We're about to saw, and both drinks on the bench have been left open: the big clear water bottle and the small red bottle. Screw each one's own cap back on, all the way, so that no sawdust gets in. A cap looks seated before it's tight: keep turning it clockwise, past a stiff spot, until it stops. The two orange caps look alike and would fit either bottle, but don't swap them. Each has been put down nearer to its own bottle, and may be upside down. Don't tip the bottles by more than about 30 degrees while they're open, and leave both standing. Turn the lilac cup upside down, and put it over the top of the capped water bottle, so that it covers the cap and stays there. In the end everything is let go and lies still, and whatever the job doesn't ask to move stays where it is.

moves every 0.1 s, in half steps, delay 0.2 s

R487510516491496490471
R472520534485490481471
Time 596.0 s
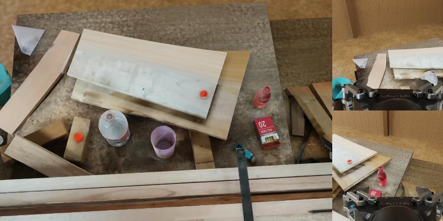C570 R609760340464558573590499544102e618722197 L388725326526559576595499469101e378683179

R448526560477482470479
R437538573468478462495e626332658
R429542586462472457500e623254729
R452558583463468453500e554286750
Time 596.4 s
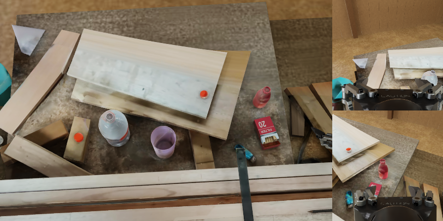C570 R601765348469572562585493552073e627715211 L388725326526559576595499469101e378683179

R473552556464480462500e514306721
R489552581452474446500e461256798
R501562606439468429500e383214870
R522564623432462418500e324214897
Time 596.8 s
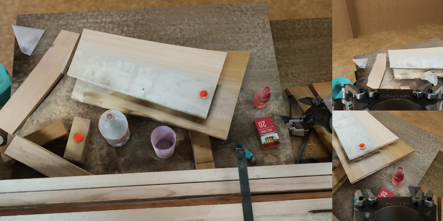C570 R580772357465581547574493566073e638696239 L388725326526559576595499469101e378683179

R559550647429454401500e258212914
R615518667439454393500e232208888
R668482688454456385500e214216846
R721436700476466389500e249228771
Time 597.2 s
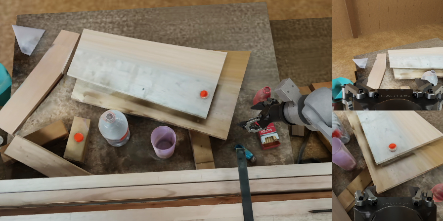C570 R551790355454586520561515578073e629694266 L388725326526559576595499469101e378683179

R752402707492478397500e290258697
R758380706507488408500e335304629
R725374687516494428500e389364569
R607410615517504470500
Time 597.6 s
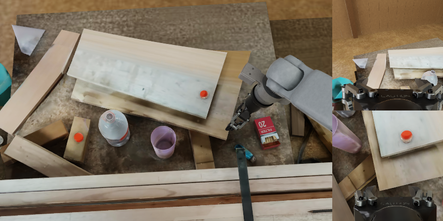C570 R554799360477597494549517586073e608675298 L388725326526559576595499469101e378683179

R520498503
R503508492
hold
hold
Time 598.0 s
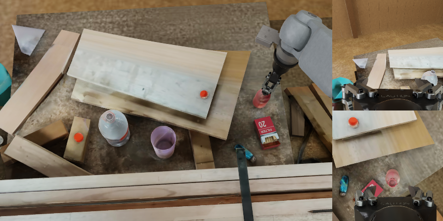C570 R576785379499600501550500586073e596661305 L388725326526559576595499469101e378683179

hold
R500532500
R502564500
R500582498
R500580502 Le496466499
R499564504 L522508504500504500474e491458507
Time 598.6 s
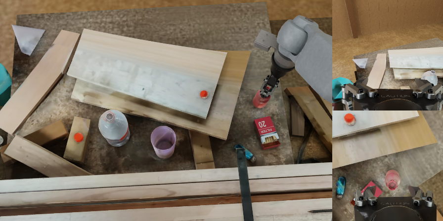C570 R576793379499600501551500586073e595666307 L388725326526559576595499469101e378683179

R502554502e474532512 L543516507497510504474
R501538504e474520510 L577526511495516503480
R508530501 L595532515495520503494
R506522501 L613540516495524503500
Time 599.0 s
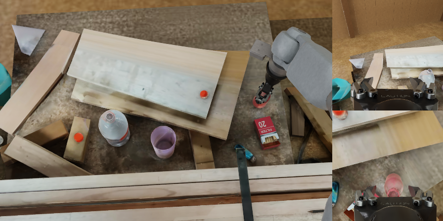C570 R575805380498600501551501586073e590674309 L394728327528560575594499466078e377677181

R502516500 L619542517495524503500e472472562
R500510500500498500460 L623544514495526503500e470474572
R502506500500498500460 L623540516497526504500
R502504500500500500460e487492506 L621542516497524504500
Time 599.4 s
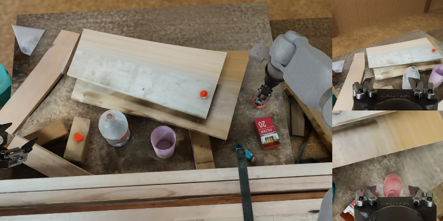C570 R575809380499600501551500586068e588677310 L415736331538563567587500451076e371674192

R502502500500500500460e485490508 L623544514496526501500
R502502498500498498460 L621542514496526501500
R500502498500500498460 L617544515498526502500
R500494498 L615544517498524502500
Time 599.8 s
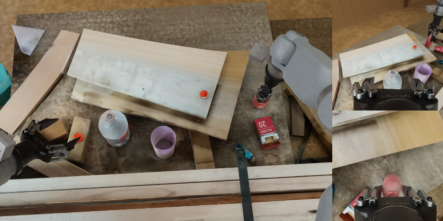C570 R575809380498600501551500586046e586676311 L441744335548566559577501436076e367672211

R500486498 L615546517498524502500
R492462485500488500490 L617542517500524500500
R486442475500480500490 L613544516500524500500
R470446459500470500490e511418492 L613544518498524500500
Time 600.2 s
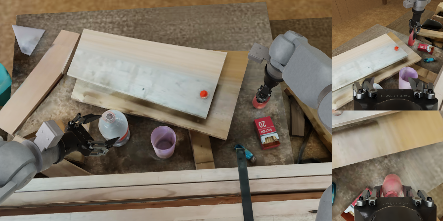C570 R575808379499600500549500587046e586673311 L465752338557566549564501423076e367672236

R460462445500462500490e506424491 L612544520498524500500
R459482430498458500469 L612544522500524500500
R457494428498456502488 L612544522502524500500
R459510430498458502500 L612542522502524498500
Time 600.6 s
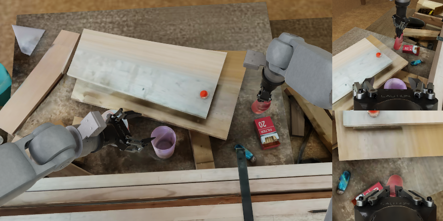C570 R571799373499600501533499595012e589661309 L486760340564566538551500414076e373675258

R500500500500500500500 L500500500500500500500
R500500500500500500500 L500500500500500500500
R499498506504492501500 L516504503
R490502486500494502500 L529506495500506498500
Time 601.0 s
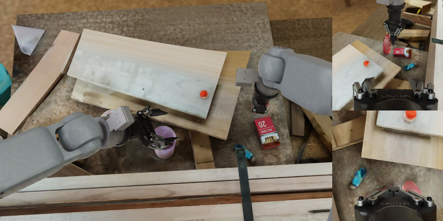C570 R565799364499600500513500599000e589656308 L502766343568566531541500409076e382679274

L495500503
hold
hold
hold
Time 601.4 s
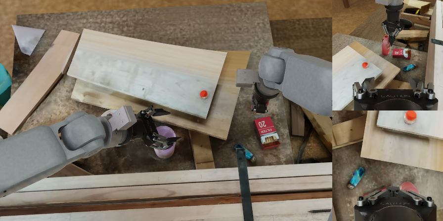C570 R564799363498600501510499599000e590655308 L505766342569565530539500408076e383679275

R500482500498502498500 L510506504500502500500
R500464500498504498500 L521510507500504500500
R504444511500502500540 L541516511500510500500
R512436516500502502540 L553518513500512498500e546494554
R525444531500502500540 L558522516500512498500e553492557
R534456542500500500540 L554526515500512500500
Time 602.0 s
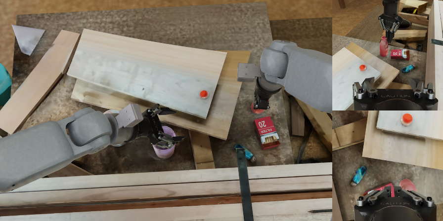C570 R565792364499600500512500599008e590651307 L509768343570565528536500407076e386680279

R535480544502500500532 L546524514500510500500
R534498542502500498520 L541520511500508500500
R522510524500500498507 L529512509e534492528
R514510514e503520505 L521508506500504500500e529484523
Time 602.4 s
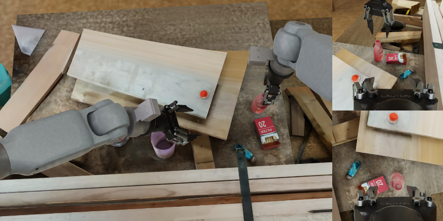C570 R571784371499600500512500599068e591648306 L521773346573564521528500404076e397681290

R505506507e506514501 L505506505
R499504504 L500504502
hold
hold
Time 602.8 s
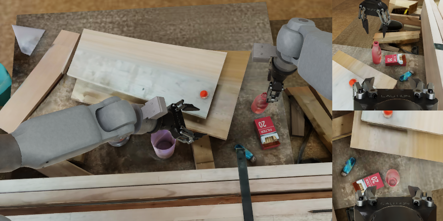C570 R574785374500600500512500599072e591651307 L525774347574564520526500403076e401680293

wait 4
R498534500
R498566502
R498586498
R498584502
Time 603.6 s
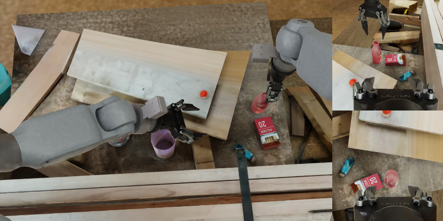C570 R574787375499600501512499599072e590653307 L525774347574564520526500403076e401679293

R500568502e499562506
R500554502e504552503
R499536504
R500526502
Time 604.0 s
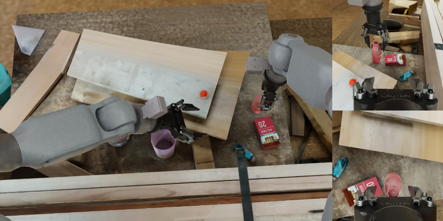C570 R574804374500600500512500599072e588666310 L525774347574564520525500403076e401679293

R498516502
R498512502
R498508502500500502460
R498504502502500502460
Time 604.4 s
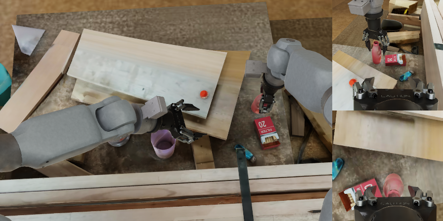C570 R574809374500600500512500599072e588671310 L525774347574564520525500403076e401679293

R498502502502500500460
R498500500500500500460
R498500500500500500460
R498500500500500500460
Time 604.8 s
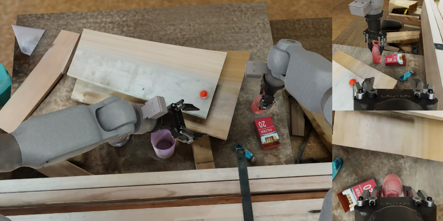C570 R574810375499600500512500599046e588672310 L525774347574564520525500403076e401679293

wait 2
R498498500
R498494500
R498492500
R500488502
R502490502
R502494500
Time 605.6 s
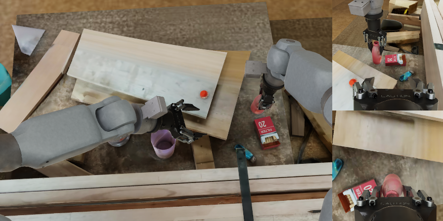C570 R573809374499600500512500599046e588671310 L525774347574564520525500403076e401679293

hold
hold
hold
hold
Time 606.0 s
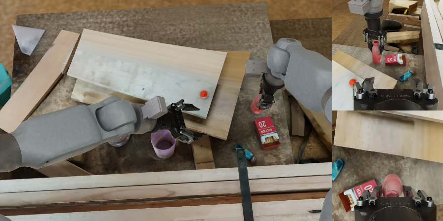C570 R573809374499600500512500599046e588671310 L525774347574564520525500403076e401679293

hold
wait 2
R488498498
R478498496
R461498490500496502490
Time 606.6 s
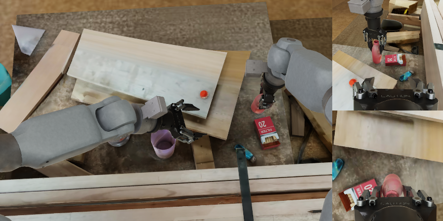C570 R573808374499600500512500599046e588670310 L525774347574564520525500403076e401679293

R448496485500492502490
R444498471500492502490
R448498461500492500490
R462500445500492500490
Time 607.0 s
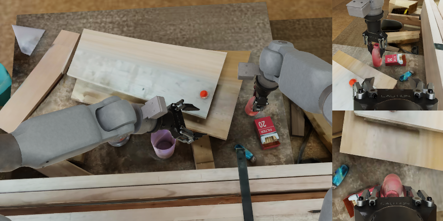C570 R567808372499600500510500600046e587668310 L525774347574564520525500403076e401679293

R473500441500492502490e531484487
R485502441498494502490e533490485
R486504449498494502490
R490504464
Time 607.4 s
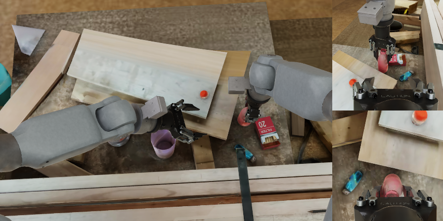C570 R561808362499600500505500600046e590665309 L525774347574564520525500403076e401679293

R494504473
R498506486
R499508496
R500508500
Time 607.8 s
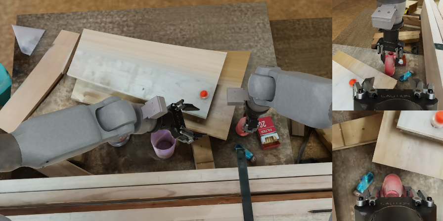C570 R559809355499600500503500600046e593664307 L525774347574564520525500403076e401679293

R500508500
R498504502
hold
hold
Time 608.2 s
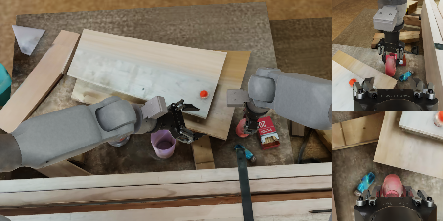C570 R560810354499600500503501600046e593664307 L525774347574564520525500403076e401680293

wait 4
R500502500 L514510500
R500504500 L528522503500496500500
R500504500500498500528 L546538503500492500500
R500502500502498500528 L556546503500492500500e556522531
R500502498500500500524 L558548503500494500500e562518532
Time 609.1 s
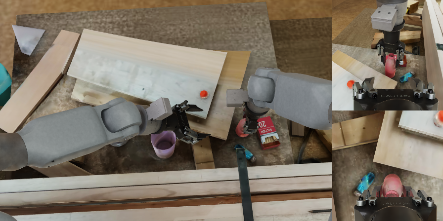C570 R560810355499600500503501600046e593664308 L527776347574564520526500404076e403681295

R501498496498500500508 L550546506502494502500
R500490498 L535538508500494502500
R502480498 L528528503500496500500
R502452498e505456493 L511512508e526488514
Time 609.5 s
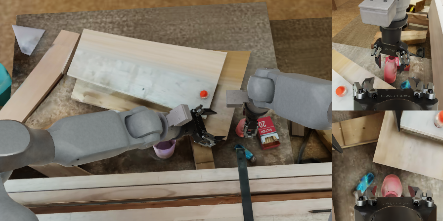C570 R559810355499600500502500600072e593664308 L540786348573564524531500405076e415686301

R503430496e510440486 L504504503e520476513
R500408498 L497500504
R501398496
R482414511500462500470
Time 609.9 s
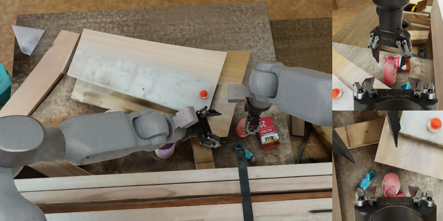C570 R559800355499600500502500600072e593656306 L543788349572564525533501406076e420686303

R466436525502426500470 Le509484506
R441466539500414500479e448490522 Le511482508
R430484555500414498495e440516531
R412500565500414500500
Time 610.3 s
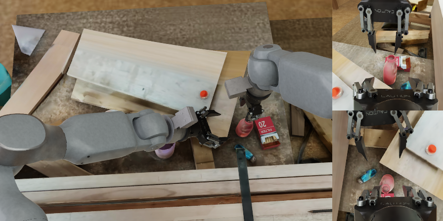C570 R554785358498600500467500594046e590646305 L542788349572564526533500406076e421684304

R408504566500414500500
R423502562502426500500
R434500556502436500500e454550521
R454502543502454500500e475550514 Le509488506
